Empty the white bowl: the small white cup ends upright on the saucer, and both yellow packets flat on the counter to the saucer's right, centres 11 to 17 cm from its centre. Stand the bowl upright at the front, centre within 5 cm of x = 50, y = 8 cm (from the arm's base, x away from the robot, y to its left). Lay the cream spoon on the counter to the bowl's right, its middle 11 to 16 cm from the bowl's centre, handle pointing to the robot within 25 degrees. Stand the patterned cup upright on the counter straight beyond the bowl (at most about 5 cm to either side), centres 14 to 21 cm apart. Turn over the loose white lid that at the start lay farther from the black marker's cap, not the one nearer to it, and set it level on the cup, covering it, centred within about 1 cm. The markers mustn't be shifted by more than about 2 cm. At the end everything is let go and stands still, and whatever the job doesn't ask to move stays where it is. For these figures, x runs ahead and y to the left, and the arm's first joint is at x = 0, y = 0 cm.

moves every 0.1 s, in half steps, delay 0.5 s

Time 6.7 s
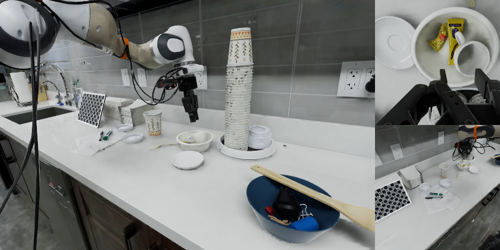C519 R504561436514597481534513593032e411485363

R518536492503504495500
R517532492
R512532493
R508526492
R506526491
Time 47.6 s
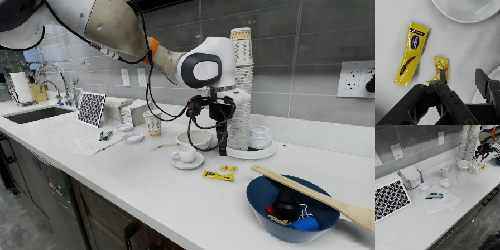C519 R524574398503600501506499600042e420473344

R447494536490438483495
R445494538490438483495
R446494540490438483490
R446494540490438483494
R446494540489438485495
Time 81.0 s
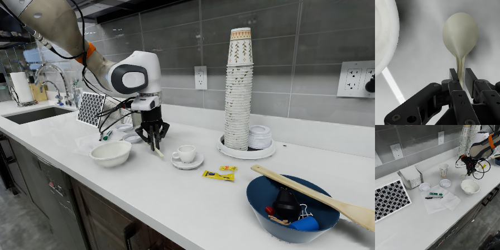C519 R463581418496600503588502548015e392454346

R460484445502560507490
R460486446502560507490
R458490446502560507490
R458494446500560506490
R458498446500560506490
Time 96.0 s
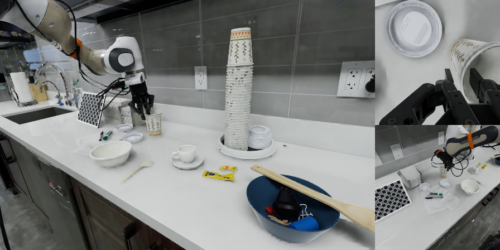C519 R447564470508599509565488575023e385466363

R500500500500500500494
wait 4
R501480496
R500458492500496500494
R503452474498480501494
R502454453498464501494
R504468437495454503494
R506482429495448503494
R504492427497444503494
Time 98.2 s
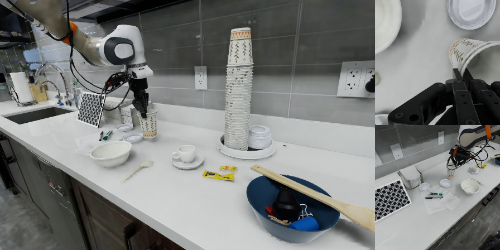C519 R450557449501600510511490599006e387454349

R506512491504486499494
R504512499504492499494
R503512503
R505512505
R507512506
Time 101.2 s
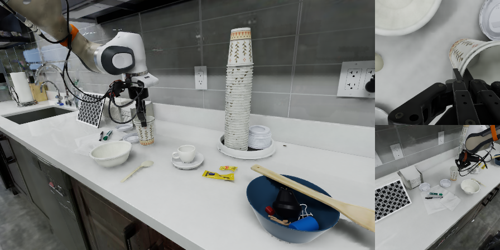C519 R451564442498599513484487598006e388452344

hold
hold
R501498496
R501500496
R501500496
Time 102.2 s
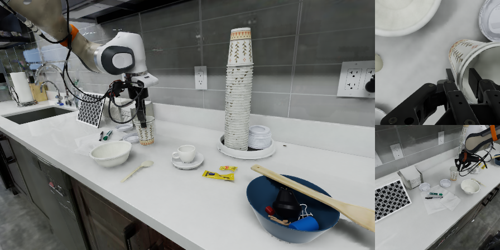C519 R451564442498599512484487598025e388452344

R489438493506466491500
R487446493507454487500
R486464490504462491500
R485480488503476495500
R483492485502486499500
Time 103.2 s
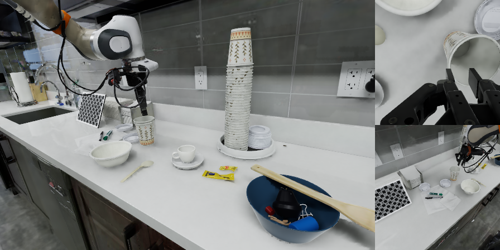C519 R452551443502599514464488593025e386449340

R497496495
hold
R506502501
R507504504
R505504505
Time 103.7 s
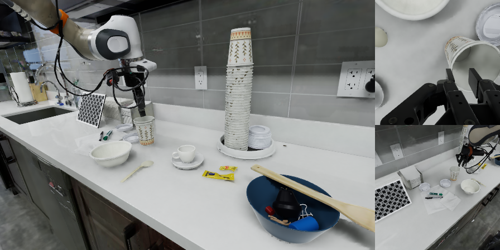C519 R450551441501599513462488592025e386448339

R503502505
R502502507
R503502505
R503502505
R503502505
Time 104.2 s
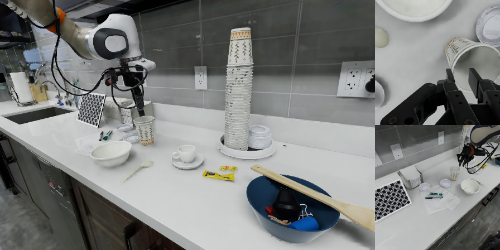C519 R450551440502599515462487591025e385447337

R503502505
R503502505
R503502505
R503502505
R503500505
R503498505
R501498502
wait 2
R498488500501484496500
R496476501504468491500
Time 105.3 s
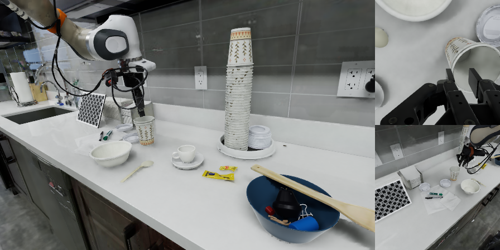C519 R450551441502599515461487591025e386447338

R493468502505456487500
R490462499506448485500
R483460496506446483500
R479460493506444483500
R474468489506444483500
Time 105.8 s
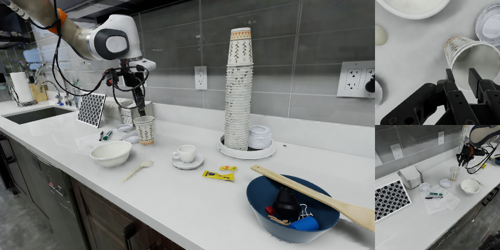C519 R451551441502599515459487590025e386447338

R470474486505444481500
R467480485503446478500
R464484487502446478500
R460488488502446478500
R459490490502444478500
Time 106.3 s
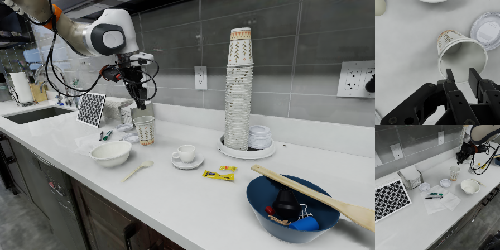C519 R450545445506598520432489573025e384446336

R457492491502444476500
R455494491502444476500
R452494492502446476500
R451496492502446476500
R451496492502446476500
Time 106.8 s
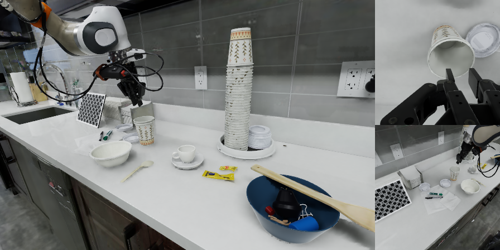C519 R446542447511597524411498546025e382444333

R451496490502446476500
R453494490500446475505
R453494490499446473505
R454494493497446472511
R452494492497448470507
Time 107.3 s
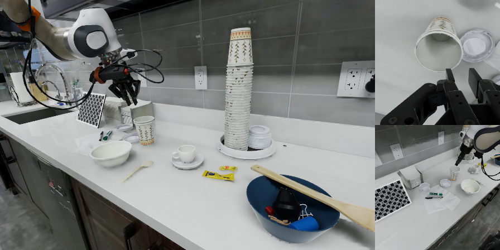C519 R440542450516594529402512515025e380443331

R452494492497448470505
R454496493497448470500
R454496493495448470500
R454496493495450470500
R456500493495450470500
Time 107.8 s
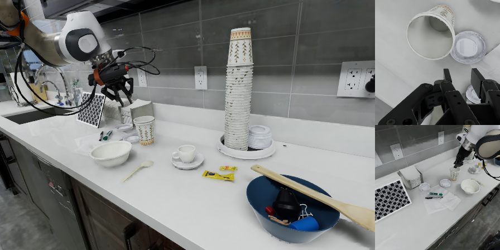C519 R432542453520592534406528479037e378442329

R457504491497450470500
R461512490497448472500
R464518489497448472500
R468520488493450469500
R472522489491452469500
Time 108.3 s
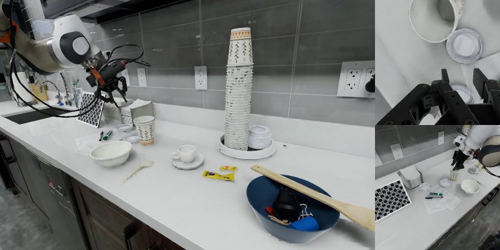C519 R427542455526589538422542454037e377442328

R476524490489452468500
R479524493489454468500
R483526494490454466500
R485528494488454466500
R485530492488456468500
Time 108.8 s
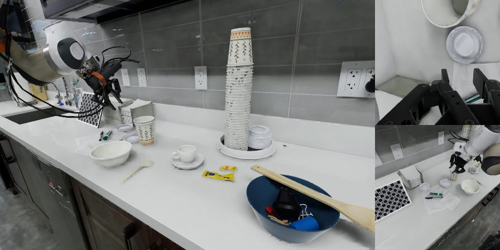C519 R421544457530585543448552432037e376442328

R485532494488456468500
R485532494489456468500
R486532497489458468500
R488534499489460470500
R489534501489460470500
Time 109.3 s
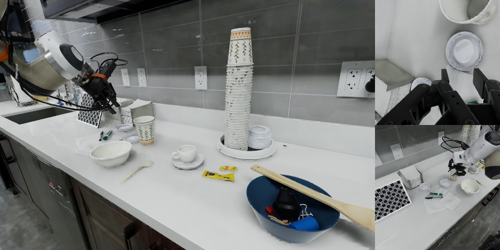C519 R419549457536581546486553417037e377442330

R488534505491460471500
R490536508491458471500
R492526508495472480500
R492524508494474482500
R490522508496476484500
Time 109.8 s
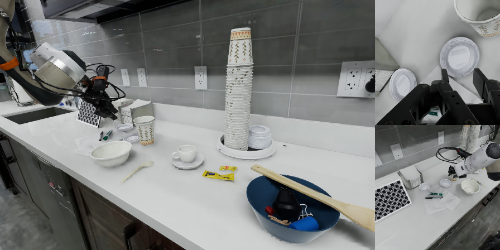C519 R418555456541577549518545413037e378443333

R490520506496476484500
R493516504499484489500
R493514504498484491500
R493514504497484489500
R491516502497482489500
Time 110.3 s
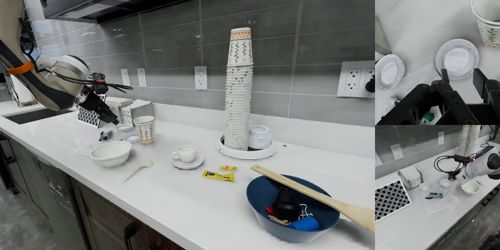C519 R417561456543573553547533418037e378445337

R491518502497482489500
R493512502498488491500
R493506502499494496500
R493502502
R496500501
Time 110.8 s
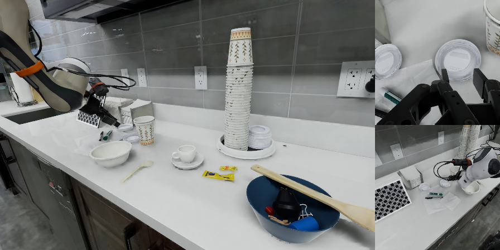C519 R417564457543571556560525424037e379446340

hold
hold
hold
hold
hold
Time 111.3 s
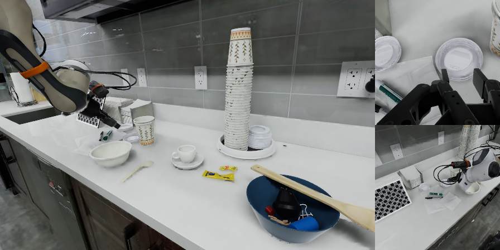C519 R416566457543570558565521427037e379447341

hold
hold
hold
R501510513505496489500
R503522528510490476500
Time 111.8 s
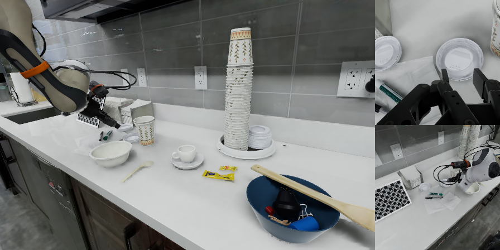C519 R416566457543570558565521427037e378447341

R506534543515486465500
R502544556517484459500
R498550564517484457500
R498552564517484457500
R501552560517484457500
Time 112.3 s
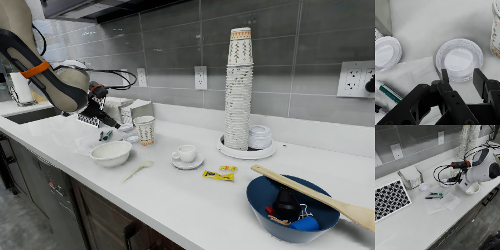C519 R417566457545566560567519428037e378448343

R505550555517484459500
R504538540511490472500
R507534531506494485500
R510528527501498494500
R513524524
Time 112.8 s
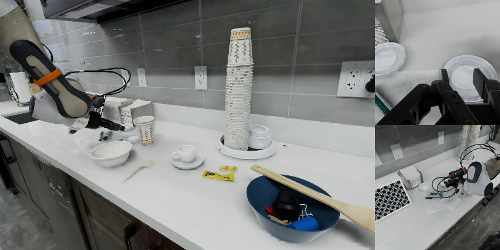C519 R418573467554545571578506437037e376454352

R515524520
R517524515
R515520508
R515520506
R515518506
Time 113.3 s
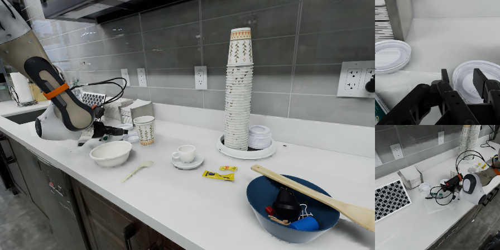C519 R418579472555535576581500442037e375460360

R515518506
R515518506
R516516504
R514516503
R512512501
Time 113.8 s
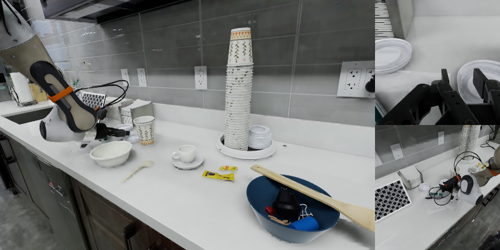C519 R419582475555535576581500442037e376463363

R510510501
R511508499
R511506499
R511506497
R511506497
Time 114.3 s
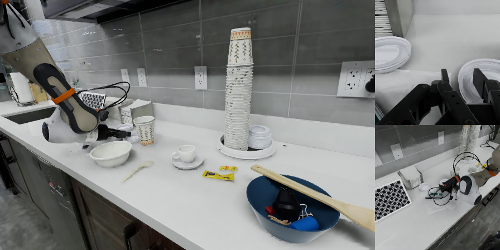C519 R420584476555535576581500442037e376464364

R509504498
R504504499
hold
R496500501
R496500501
hold
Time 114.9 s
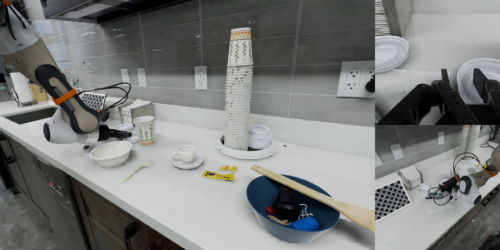C519 R421584476555535576581500441037e376465364

hold
hold
hold
R500498498500500498464
R500498500500500498464
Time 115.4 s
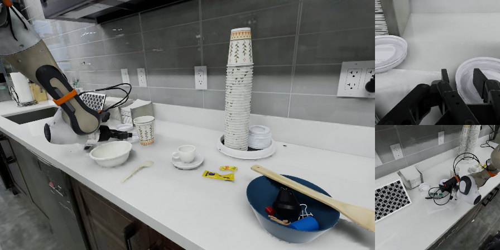C519 R421585476555535576581500441037e377465365

R500500500500500500466
R499500498500500500475
R499500498500500500485
R499502498500500500493
R499502498500500500494
R499502498498500500495
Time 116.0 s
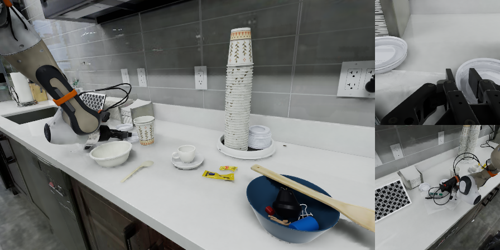C519 R422585476555534576581500441020e377465365

R499504496498500501495
R499504496
R499504496
R499504496
R499504496
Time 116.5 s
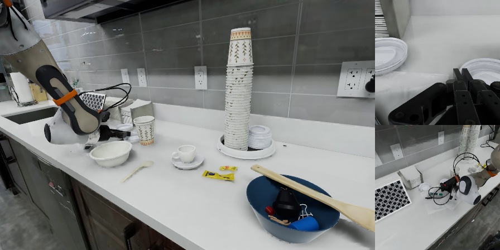C519 R422584476556534576581500441003e377465365

R499504496
R499504496
R499504496
R498480493
R498458491
R476436488500500502498
R458418485504502501498
R446422486506504500498
R442434485506504500498
R448452487506504500498
R462462488505504497498
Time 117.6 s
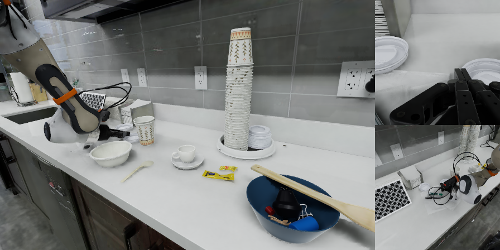C519 R421584476555536576581500442002e377464364

R474468489505506495498
R484468492505506495498
R487466493507506496498
R487466495508506494498
R487464495508506494498
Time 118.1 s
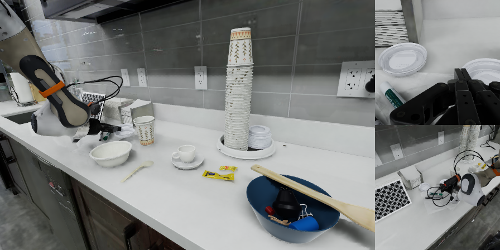C519 R411576475553536577582503442002e373459359

R487464495508506494498
R493466496508506494498
R499466496506506493498
R505468497506506493498
R507468498506506493498
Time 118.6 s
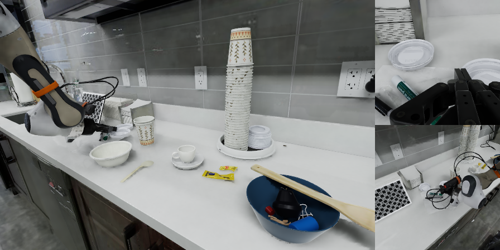C519 R406576474553537576581504442002e371458358

R507468498506504493498
R507468498506504493498
R505472497505504495498
R501482496
R499490498
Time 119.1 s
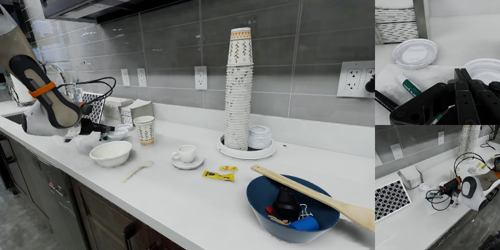C519 R404576474553537576581505442002e370457357

hold
hold
R501504502
R501504502
R501504502
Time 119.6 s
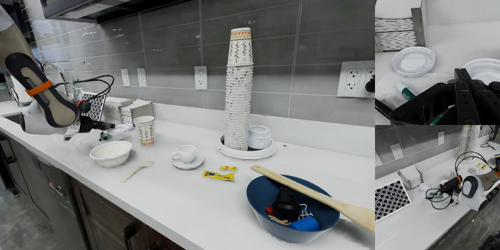C519 R405571473555533576580504440002e370456356

R501504502
R501504502
R501504502
R501504502
R501504502
R501504502
R501504502
R501504502
R501504502
R501502502
R501502504
R501500504
R501500504
R473494501501500502499
R442488500503502503499
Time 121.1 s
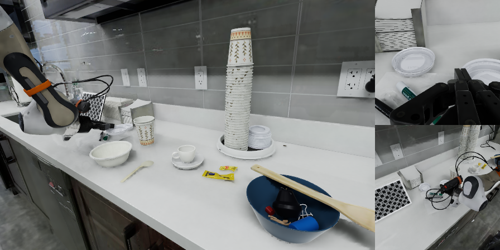C519 R405572473556533576580504440002e370456356

R416484497505502503499
R396478494507502504499
R392474487505502503499
R398474480505502503499
R403470475506502501499
R406468472506502501499
R406466472504504501499
R406466472504504501499
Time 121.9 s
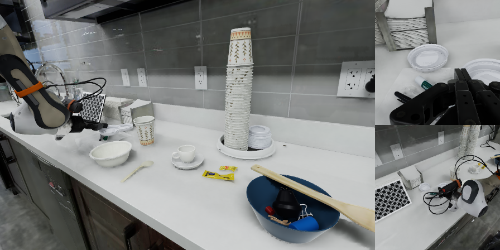C519 R392571475555533577579509439002e366456356

R404464471504504501499
R406466472506502501499
R407466474506502501499
R407468474506502501499
R409468477503502503499
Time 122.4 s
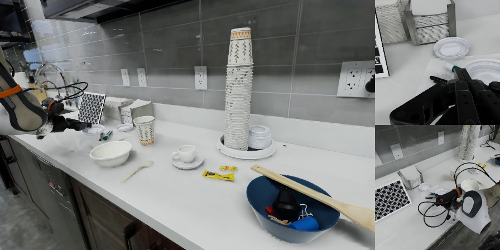C519 R373568474556532577578513438002e360455354

R416468481504502501499
R421468486504502501499
R449474491519510523499
R472480495536520546499
R491484496555530574499
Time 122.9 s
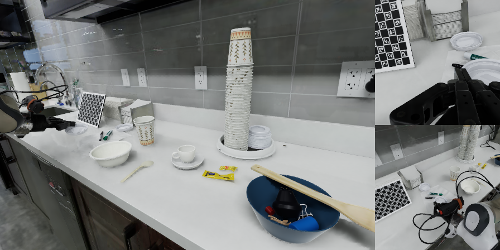C519 R355565471556530577576518438002e354454353

R499488496567536592499e515496500
R499490496575540602499e516496500
R499492496578540607499
R499494498580540609499
R498494500580540607499
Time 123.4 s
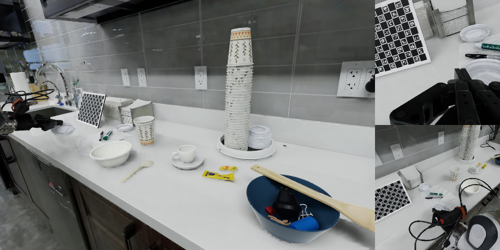C519 R346562469556530577567540437002e351454352

R496492499582540608499
R494492500582540608499
R493492502582538608499
R493492502584538606499
R495492505584538606499
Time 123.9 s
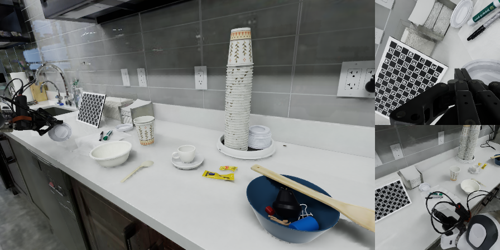C519 R346562469557531576513588455002e353454352

R495492503582538606499
R493494502576534598499
R494496500570532590499
R495518503549520560499
R497540503529510532499
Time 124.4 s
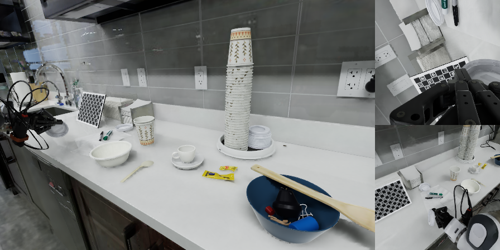C519 R346562469557531576444583508002e354454352

R497564505515502514499
R497574505507498506499
R496562509506498501499
R495552513
R494542515
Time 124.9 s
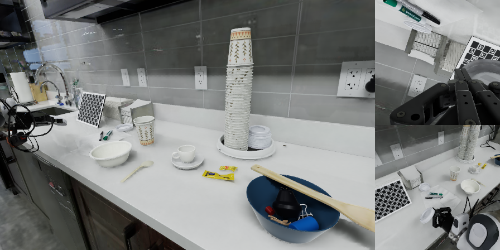C519 R346562469557531576418531549002e355455353

R494532515
R493526513
R493522511
R493518511504496499499
R493512511504496499499
